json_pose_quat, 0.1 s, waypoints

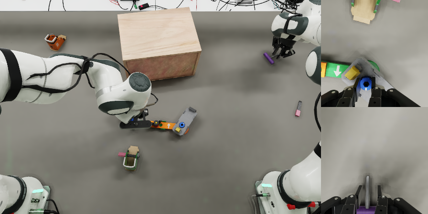R 670 -662 21, -1 -3 -100, -90 -44 2, 30. L 305 101 58, 3 18 -98, -10 98 17, 23. Camera -60 -3 1028, 40 -3 -92, -3 -100 2
{"right": {"position": [0.670, -0.662, 0.021], "rotation": [0.013, 0.849, -0.528, 0.003], "gripper": 0.030}, "left": {"position": [0.305, 0.101, 0.058], "rotation": [0.017, -0.050, 0.995, 0.088], "gripper": 0.023}}

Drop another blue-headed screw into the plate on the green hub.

{"right": {"position": [0.673, -0.660, 0.015], "rotation": [0.004, 0.848, -0.530, 0.001]}, "left": {"position": [0.304, 0.101, 0.059], "rotation": [0.019, -0.046, 0.995, 0.085], "gripper": 0.000}}
